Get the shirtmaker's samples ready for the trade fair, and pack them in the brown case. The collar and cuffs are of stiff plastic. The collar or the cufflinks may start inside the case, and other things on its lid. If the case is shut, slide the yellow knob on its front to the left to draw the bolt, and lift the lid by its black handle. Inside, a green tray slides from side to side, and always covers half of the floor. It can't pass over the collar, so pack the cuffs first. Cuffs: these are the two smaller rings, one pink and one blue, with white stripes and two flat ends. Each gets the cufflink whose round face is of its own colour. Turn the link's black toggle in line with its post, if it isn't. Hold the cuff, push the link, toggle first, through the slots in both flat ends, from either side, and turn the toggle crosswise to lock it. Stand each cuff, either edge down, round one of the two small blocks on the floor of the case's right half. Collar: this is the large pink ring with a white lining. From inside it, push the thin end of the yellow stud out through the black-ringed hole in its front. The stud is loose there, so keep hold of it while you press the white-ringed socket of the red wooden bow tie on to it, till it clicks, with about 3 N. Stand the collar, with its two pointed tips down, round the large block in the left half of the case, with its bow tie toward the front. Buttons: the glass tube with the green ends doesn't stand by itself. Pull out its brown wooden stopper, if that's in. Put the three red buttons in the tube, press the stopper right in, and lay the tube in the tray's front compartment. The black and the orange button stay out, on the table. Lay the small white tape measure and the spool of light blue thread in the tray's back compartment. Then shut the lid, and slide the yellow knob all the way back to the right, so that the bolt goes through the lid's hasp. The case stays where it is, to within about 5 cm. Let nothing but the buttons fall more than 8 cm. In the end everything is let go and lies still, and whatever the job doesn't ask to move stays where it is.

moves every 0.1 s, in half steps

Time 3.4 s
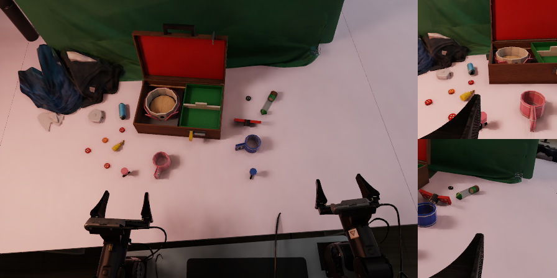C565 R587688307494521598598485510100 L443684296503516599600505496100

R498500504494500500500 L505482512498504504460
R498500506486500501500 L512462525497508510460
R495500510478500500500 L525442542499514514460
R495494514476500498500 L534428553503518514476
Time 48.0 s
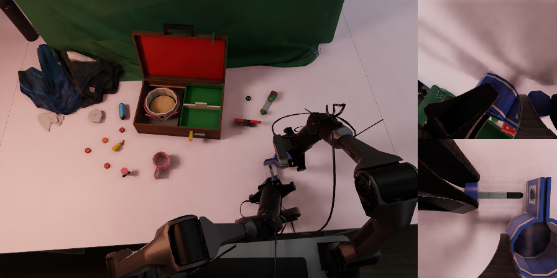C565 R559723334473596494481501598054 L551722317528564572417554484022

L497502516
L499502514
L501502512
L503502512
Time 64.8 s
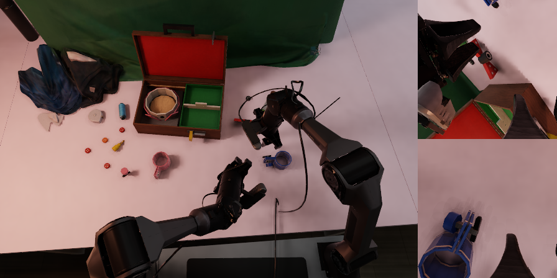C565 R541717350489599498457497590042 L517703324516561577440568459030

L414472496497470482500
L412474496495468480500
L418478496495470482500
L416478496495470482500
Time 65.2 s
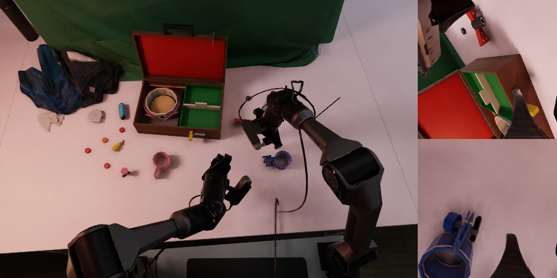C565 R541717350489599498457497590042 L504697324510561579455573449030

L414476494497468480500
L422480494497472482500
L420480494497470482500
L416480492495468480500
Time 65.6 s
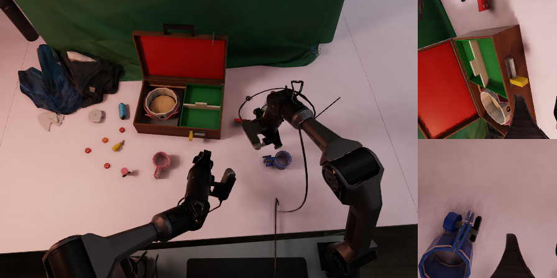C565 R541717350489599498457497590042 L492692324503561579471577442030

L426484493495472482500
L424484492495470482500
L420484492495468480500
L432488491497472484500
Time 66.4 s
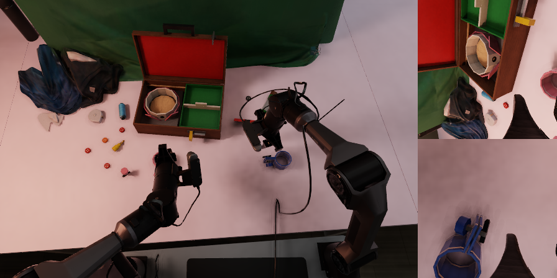C565 R541713346487599498461496592042 L469685323490564576509577437030

R457466455499516518500 L444494492497476486500
R448458446499518520500 L442492492497476484500
R438458447498520522500 L440492492495474484500
R434462449498520524500 L441494490495474484500
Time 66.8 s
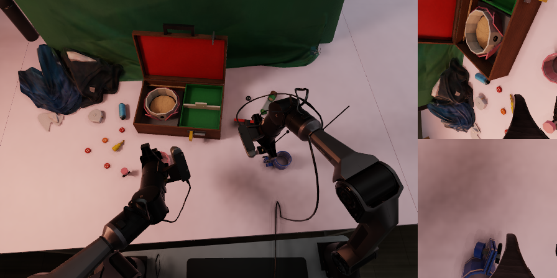C565 R533707338478597500470493595042 L459683322485566573525574438030

R429466451498522524500 L444492492497474482500
R425470454498522524500 L446488494499474482500
R421472458498522524500 L450486494499474482500
R419474460498522524500 L452486494499474480500
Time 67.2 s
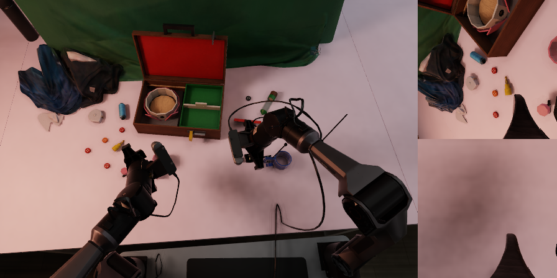C565 R521702330466594503482491598042 L450682321479570569541570442030

R416478464498522524500 L454486495499474480500
R412482467498522524500 L454488495499474480500
R412484471496522524500 L456488497499474482500
R410488475496522522500 L458490497499474482500
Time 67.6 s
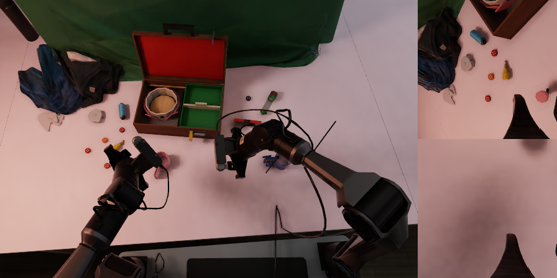C565 R508699324456590506494490599042 L442681320476573564557564449030

R409492479498520522500 L458490495499474482500
R407496483498520522500 L460490495501474480500
R405502489499520520500 L460492495501474480500
R402506493499520520500 L462492497501474480500
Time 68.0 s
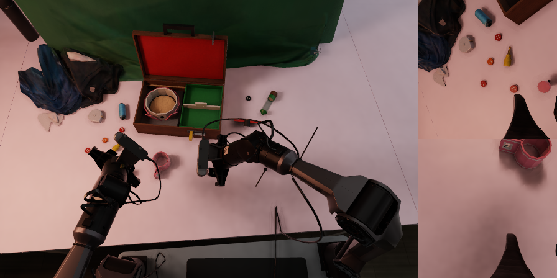C565 R494699320448585510505491599042 L434680319473576559571557458030

R400504497499520520500 L462492497501474482500
R400506501499518520500 L464494497499474482500
R402508503499518520500 L466498498499474482500
R404510503501518518500 L466500498497474482500
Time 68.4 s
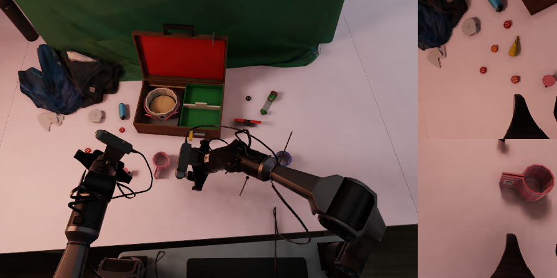C565 R478701318442580514516494599042 L428679318472579554582549470030

R403512505501516518500 L468502498497474482500
R403512507503516518500 L468504498499474482500
R405512507503514518500 L470504498499474482500
R405514509503514516500 L470504498499474482500
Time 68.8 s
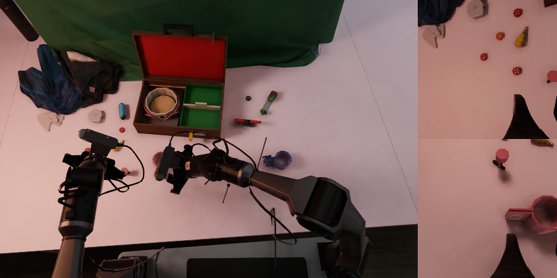C565 R464704318437575519525496597042 L422679317472583548590540483030

R405516509501514516500 L472506498497472482500
R405516511501514516500 L472506498499472482500
R405518511501514516500 L472508498499472480500
R405520513503514516500 L472508498499470480500
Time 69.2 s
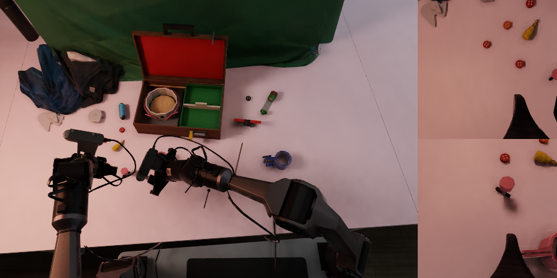C565 R449708319433571524533499594042 L417680316473586543595531497030

R411520514503512514500 L476508498499472480500
R437512509501508510500 L484506501501480486500
R447510510501506510500 L480508499499476484500
R451510510501506508500 L476510498499470482500
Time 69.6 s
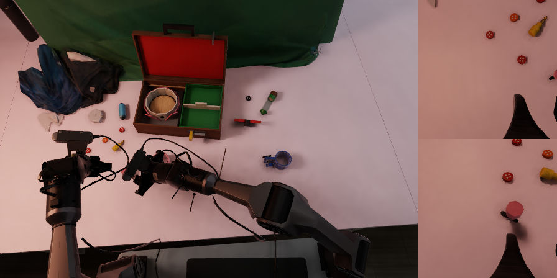C565 R439711321431566528538501593042 L413681315475589538597523509030

R459510509502504506500 L480510499499474484500
R476508502 L480514497499470482500
R490504501 L478514496499468480500
R494500502 L482512497499472482500
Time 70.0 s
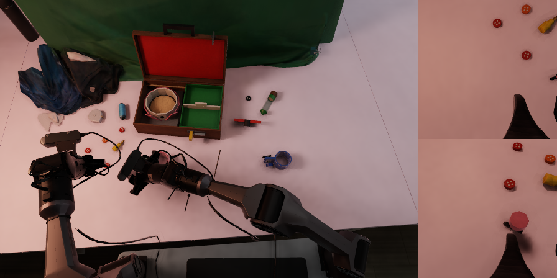C565 R435713321430565529539501592042 L410683314478592533596514525030

R494500502 L486514499501474484500
R494500502 L490514499501476484500
R496500502 L490516499501476484500
R496500502 L490514499499478486500
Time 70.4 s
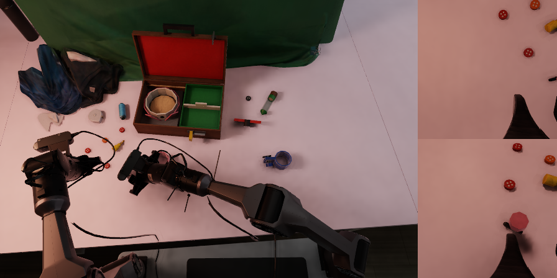C565 R435713321430565529539501592042 L408685313482594529593506536030

R496500502 L494514500499480488500
R496500502 L496516498499480488500
R496500502 L498512500501484490500
R496500502 L498508500500490494500
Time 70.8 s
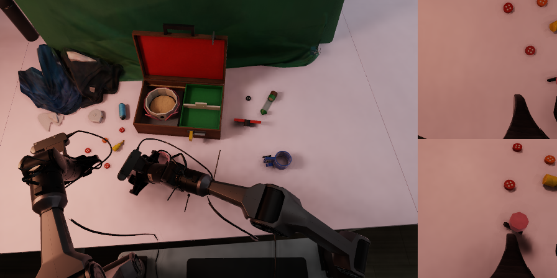C565 R435713321430565529539501592042 L407687313485595527590502544030

R496500502 L500506502502494498500
L500504502
L500504502
L498504502
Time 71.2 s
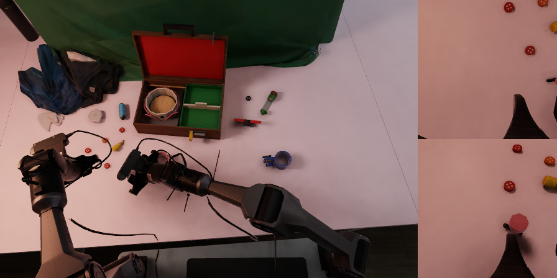C565 R435713322430565529539501592042 L407687312485595527589501546030

L498504502
L498504502
L498504502
L498504502
L500504502
L500504502
L500504502
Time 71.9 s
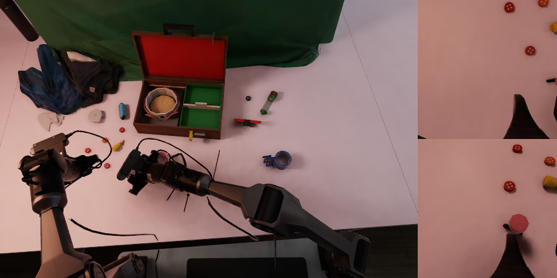C565 R435713322430565529539501592041 L407687313485595527589501546030

hold
hold
hold
hold
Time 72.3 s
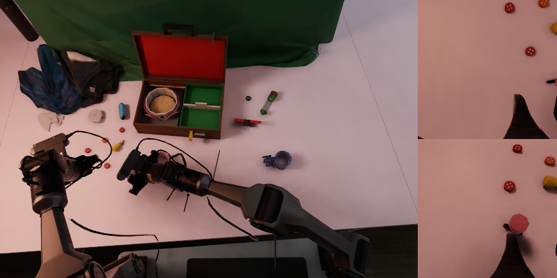C565 R435713322430565529539501592041 L407687313485595528589501547030

hold
hold
R490510499
R480518501502498502500
R476524502
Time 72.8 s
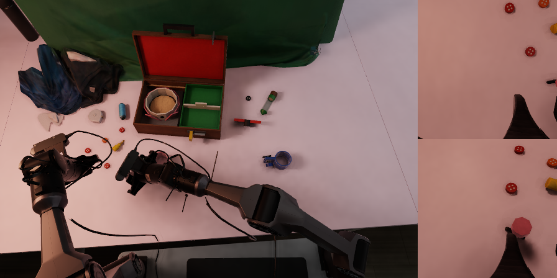C565 R433714322429564529539501592041 L407687313485595528588501547030

R478524504
R482518505
R484512505
R488508503
